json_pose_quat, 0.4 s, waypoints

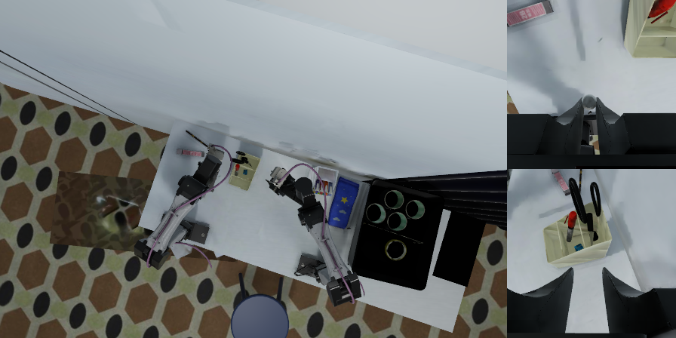R 313 22 203, 28 86 -42, 95 -32 -2, 35. L 231 250 177, 28 1 -96, -9 -100 -3, 14. Camera 251 63 1471, 6 2 -100, 28 -96 -1
{"right": {"position": [0.313, 0.022, 0.203], "rotation": [0.322, -0.688, -0.486, -0.432], "gripper": 0.035}, "left": {"position": [0.231, 0.250, 0.177], "rotation": [0.009, -0.989, 0.045, -0.142], "gripper": 0.014}}

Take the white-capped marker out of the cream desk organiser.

{"right": {"position": [0.330, 0.101, 0.208], "rotation": [0.371, -0.613, -0.586, -0.379], "gripper": 0.034}, "left": {"position": [0.166, 0.316, 0.084], "rotation": [0.006, -0.997, 0.049, 0.051], "gripper": 0.007}}
